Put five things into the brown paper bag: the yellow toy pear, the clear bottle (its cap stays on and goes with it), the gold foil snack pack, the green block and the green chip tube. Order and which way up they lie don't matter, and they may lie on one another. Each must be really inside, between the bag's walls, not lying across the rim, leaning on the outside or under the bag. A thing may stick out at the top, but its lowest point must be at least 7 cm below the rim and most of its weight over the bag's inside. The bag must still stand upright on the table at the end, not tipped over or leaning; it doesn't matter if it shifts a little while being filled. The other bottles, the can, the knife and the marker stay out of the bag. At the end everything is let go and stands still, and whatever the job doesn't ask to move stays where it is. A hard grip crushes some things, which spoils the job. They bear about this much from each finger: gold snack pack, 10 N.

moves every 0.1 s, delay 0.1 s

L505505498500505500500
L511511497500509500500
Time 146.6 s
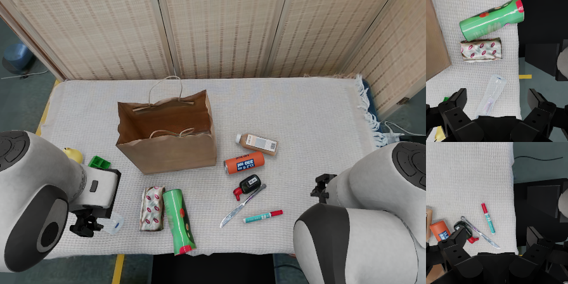C564 R557649276500600500491500400085e547566158 L429653282499600497493497400085e422566166

L520520494500517500500
L527528492501522500500
L531534490501526500500
L533536489501527500500
L533536489500527499500
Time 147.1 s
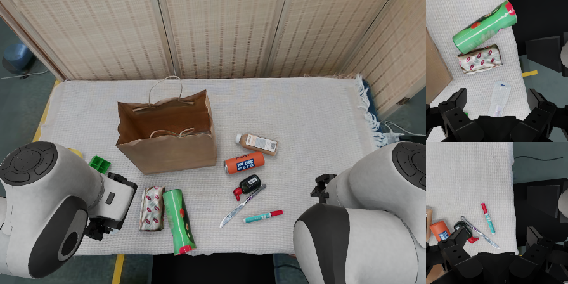C564 R557649276500600500491500400085e547566158 L438660279498600498469498405085e420566167

L532536490500528499500
L532536490500528499500
L533536490500528499500
L533536490500528499500
L534536489499527499500
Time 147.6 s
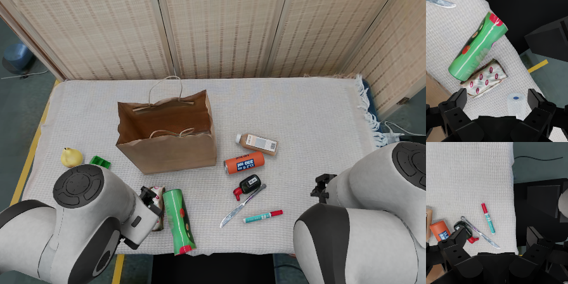C564 R557649276500600500491500400085e547566158 L449671276498600500439499421085e416564171

L534536489499527499500
L534536489499527499500
L534537489499528498500
L534537489499528498500
L531541489498526498500
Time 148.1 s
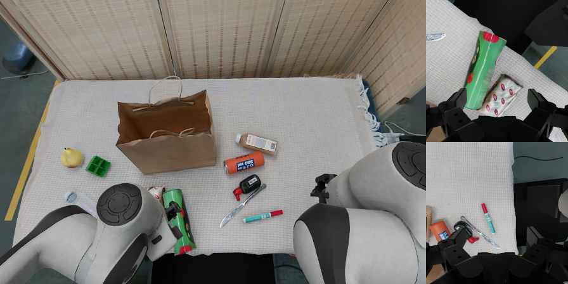C564 R557649276500600500491500400085e547566158 L461682273499600501416500446085e416561180

L528542490498523499500
L524540492498519499500
L517538494498514500500
L512533495498509500500
L507529496498506500500
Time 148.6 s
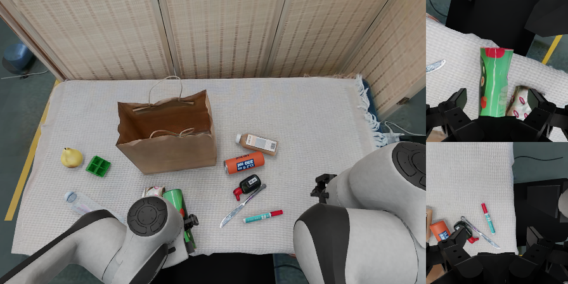C564 R557649276500600500491500400085e547566158 L468694271499600501406500466085e421559192

L505524497499504499500
L504520497499503499500
L504518497
L504516496
L504516496499503499500
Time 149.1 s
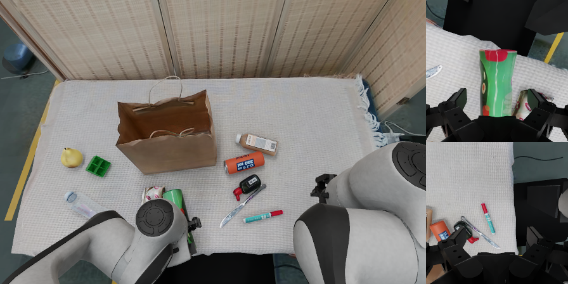C564 R557649276500600500491500400085e547566158 L469700271499600501405500469085e425558199

L504516496499503499500
L503514496
L502511496
L502508496
L502506496
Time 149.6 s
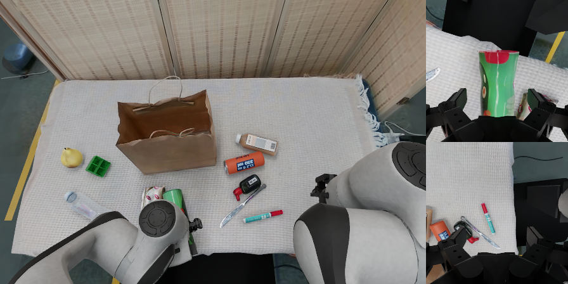C564 R557649276500600500491500400085e547566158 L470703271499600501405500470085e427558203

L502505496
L502504497
L501503497
L500502498
hold
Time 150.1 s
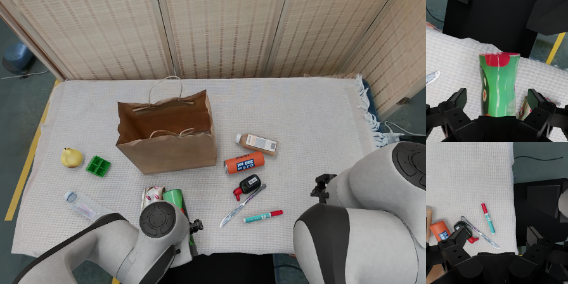C564 R557649276500600500491500400085e547566158 L470704270500600500404500471085e428558204

hold
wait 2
L500511501
L500521502
L500522502
L499526501
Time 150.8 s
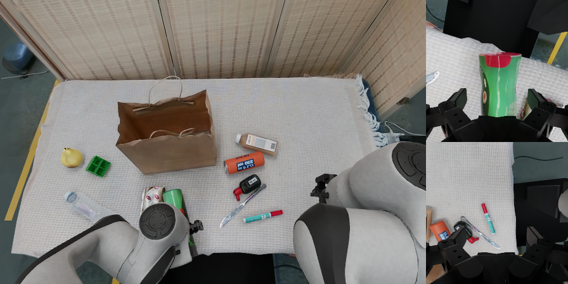C564 R557649276500600500491500400085e547566158 L470707270501600501404501471085e429558207

L499525502
L500524504
L500522504
L500516505
L500513505
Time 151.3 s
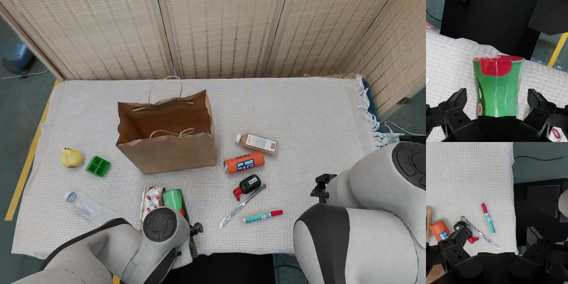C564 R557649276500600500491500400085e547566158 L470715269501600500404501471085e435560215

L500511505
L500511505
L499511505
L499512504
L499510505
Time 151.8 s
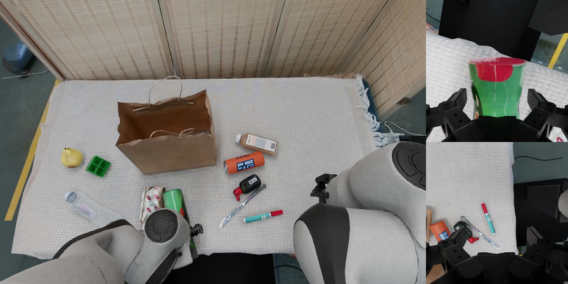C564 R557649276500600500491500400085e547566158 L470719269501600500404501471085e437561220

L499507505
L500504506
L500502506
L500501506
L500501506
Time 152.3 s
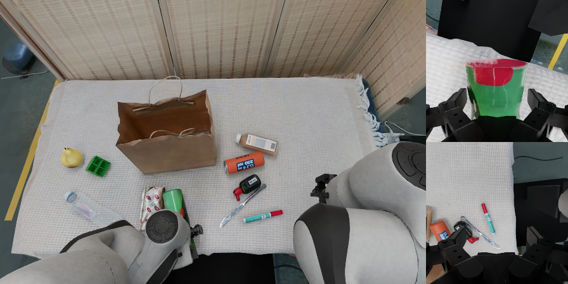C564 R557649276500600500491500400085e547566158 L470720269501600500404501471085e438562222

L499501505
L499501504
L498501502
hold
hold
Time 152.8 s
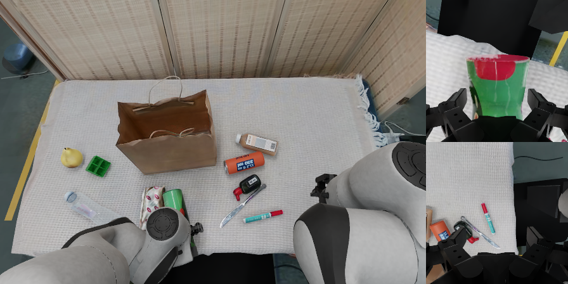C564 R557649276500600500491500400085e547566158 L470721270500600500404500472085e439562223

hold
hold
hold
L500499499500500501460
L500499499500501501460
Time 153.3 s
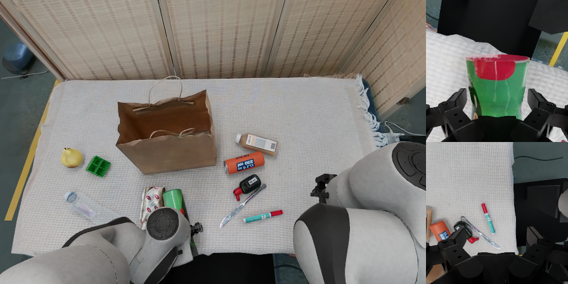C564 R557649276500600500491500400085e547566158 L470721270500600500404500471081e439562223

L500499499500500500460
L500498499500500500460
L501498499500500500460
L501498499500500500460
L500485499500500500460
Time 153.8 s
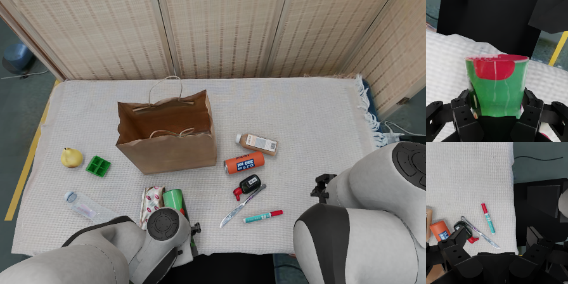C564 R557649276500600500491500400085e547566158 L470721270500600500404500471063e438562222

L500472498
L500450502500497500490
L502431505500494499490
L504420513500487498490
L505417519501482498490
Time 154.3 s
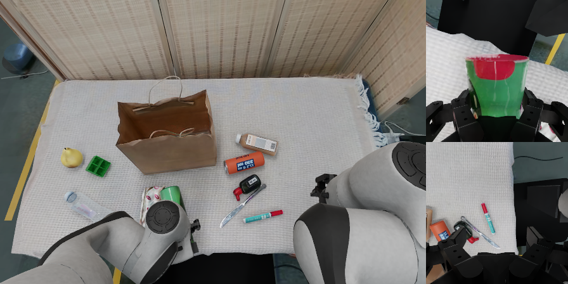C564 R557649276500600500491500400085e547566158 L470708272498600498406498466063e431559211

L504420523501478498490
L503425526500475498490
L502430528500474498490
L502433530499473498490
L503435530499473499490
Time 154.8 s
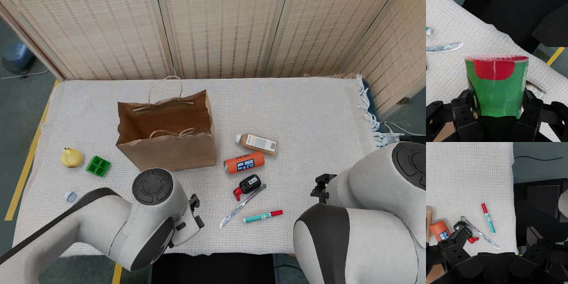C564 R557649276500600500491500400085e547566158 L472680282501600499420500440063e422558194

L504435530498473499490
L506437532498473499490
L507439534498473499490
L507445539499473498490
L508451544498473498490
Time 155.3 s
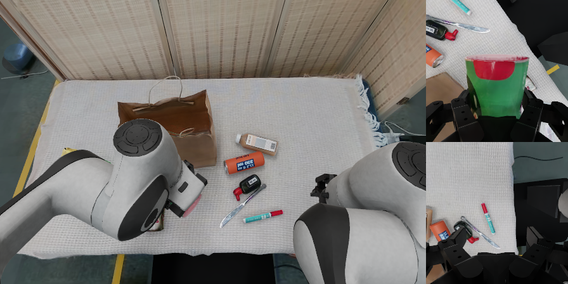C564 R557649276500600500491500400085e547566158 L473657294504600499444501417063e422558192

L508463548498476499490
L509473550497478499490
L509482548497481499490
L510490549497482499490
L509494551497483499490
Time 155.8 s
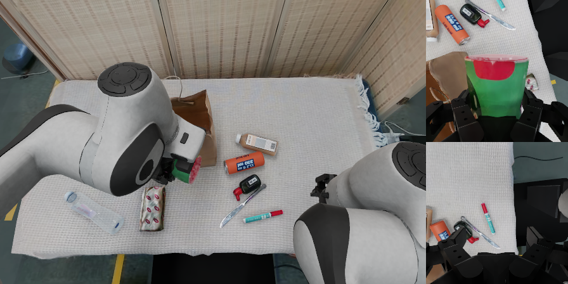C564 R557649276500600500491500400085e547566158 L474645310506600501469502405063e425558200

L509495553497483499490
L508497541497488499490
L508500542497488499490
L507503544498488499490
L507504550498487499490
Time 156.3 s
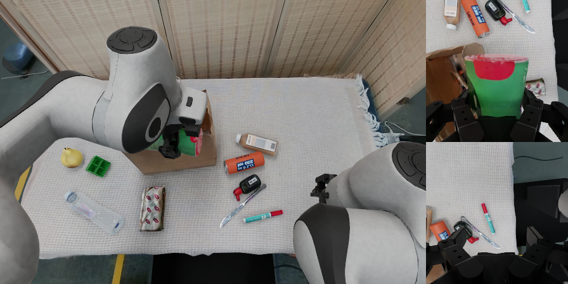C564 R557649276500600500491500400085e547566158 L475644325506600500486501401063e430559213

L506504540498490499490
L506505543498490499490
L505505544498490499490
L505504546498489499490
L504504542499490499490
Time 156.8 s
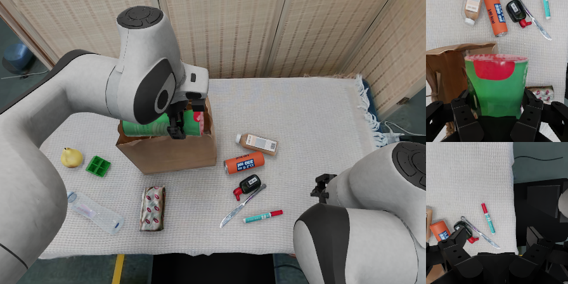C564 R557649276500600500491500400085e547566158 L476645339507600501499501400063e433562225

L504504538499491499490
L503504532499493499490
L503503527499494499490
L502502524499495499490
L502501520499496499490
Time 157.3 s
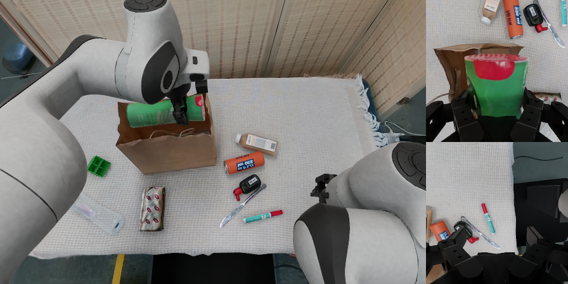C564 R557649276500600500491500400085e547566158 L477647349507600502508501400063e435566234

L502501518499496499490
L502501516499496499490
L502501516499497499490
L501501516499497499490
L501501513499498499490
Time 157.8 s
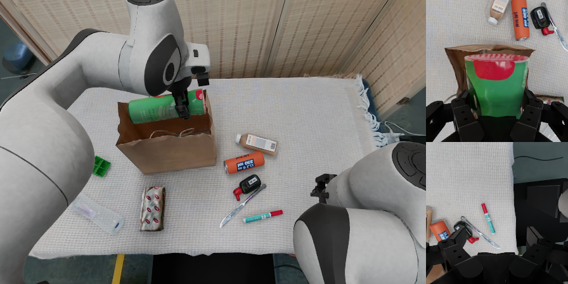C564 R557649276500600500491500400085e547566158 L477647353508600502512501401063e436568238

L501501510
L501501507
L501501505
L501500505
L501500504
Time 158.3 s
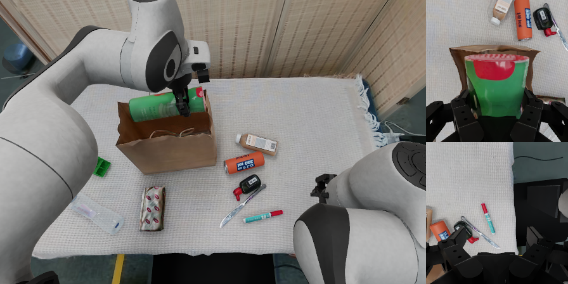C564 R557649276500600500491500400085e547566158 L477647355508600502513501401063e436569239

L501500503
L502501501
L502501500
L502500499
hold
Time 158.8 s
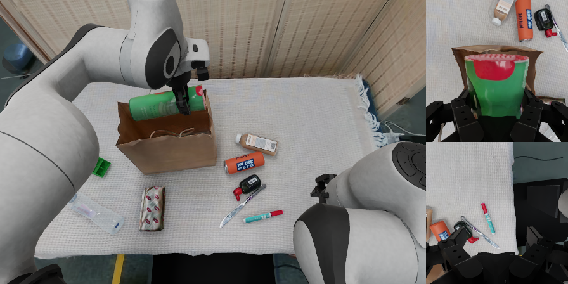C564 R557649276500600500491500400085e547566158 L477647356508600501513500401063e437569241

hold
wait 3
L500513500
L501526500
L501540501
L502551503
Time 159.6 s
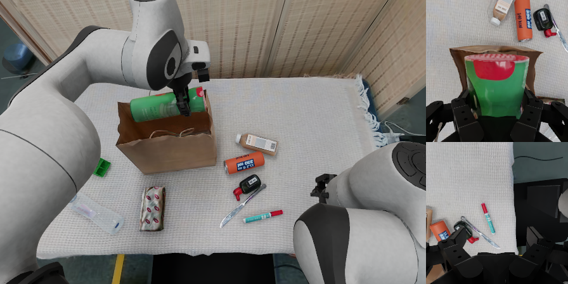C564 R557649276500600500491500400085e547566158 L477651355508600500513499401063e437570242

L502549504
L502549504
L501548504
L501539503
L500540502
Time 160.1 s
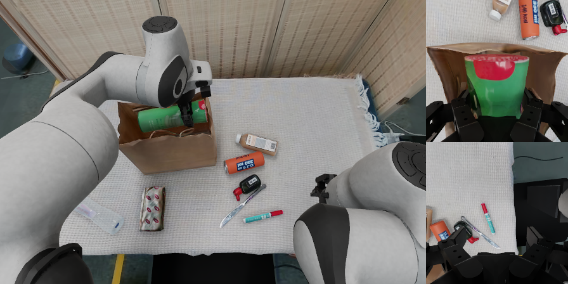C564 R557649276500600500491500400085e547566158 L478669356508600499514498401063e438573246

L499541502502502499490
L494545500
L490548499
L488544499
L490544496499500499490
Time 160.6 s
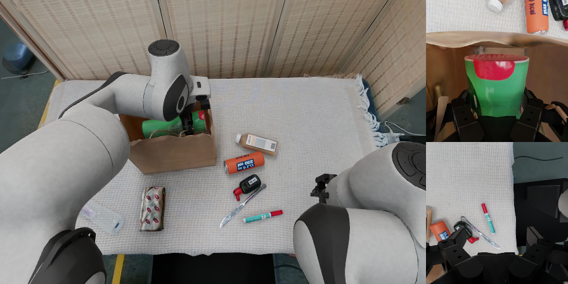C564 R557649276500600500491500400085e547566158 L476684356508600498514497401063e439577251

L492544493497498498490
L495540494496498498490
L495543493495498498490
L496542494495498498490
L497540495496498498490
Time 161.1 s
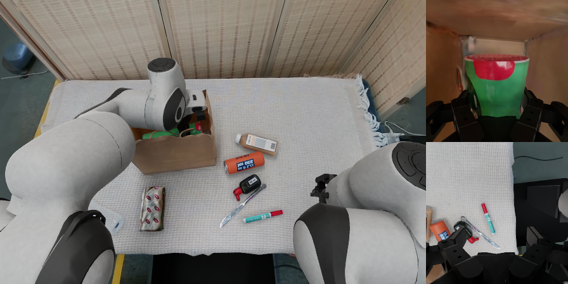C564 R557649276500600500491500400085e547566158 L473699352509599490519488403063e439581256

L498530498497499498490
L499525501498499498490
L499521502
L499518502499500498490
L500517502
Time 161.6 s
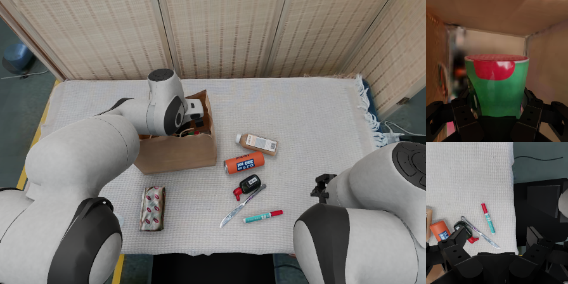C564 R557649276500600500491500400085e547566158 L472708349511598484522482404063e439585260

L500515503500501499490
L500514503500501499490
L500513502
L500513502500501499490
L499512502500501499490
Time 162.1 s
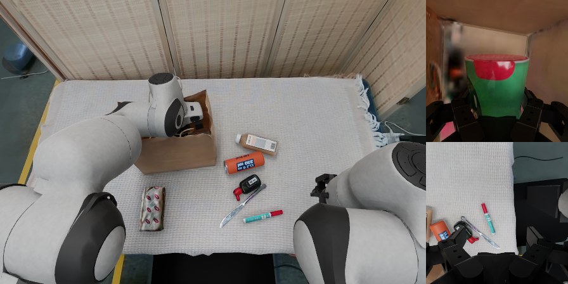C564 R557649276500600500491500400085e547566158 L472712349512598482523479405063e439587262

L499509503
L500506503
L500504503
L500503503
L500503503
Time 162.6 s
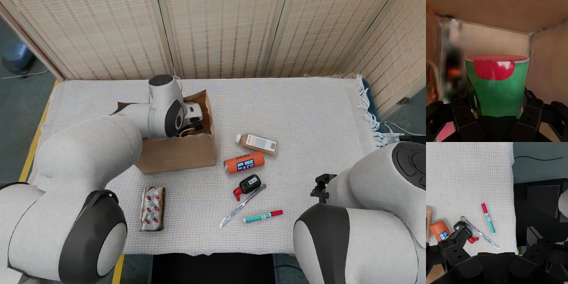C564 R557649276500600500491500400085e547566158 L471714349513597481524478405063e439588263

L500503503
L500503503
L500503502
L500502502
L500501502
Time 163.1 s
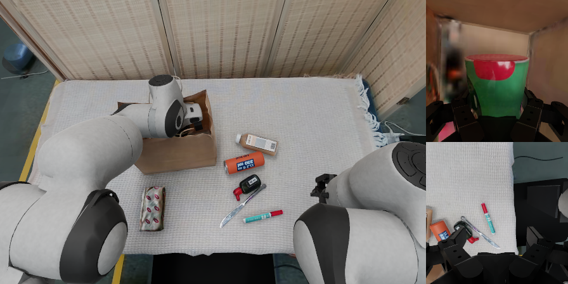C564 R557649276500600500491500400085e547566158 L471715349513597481522479405063e439589263

hold
hold
hold
hold
hold
L500500499500499500514
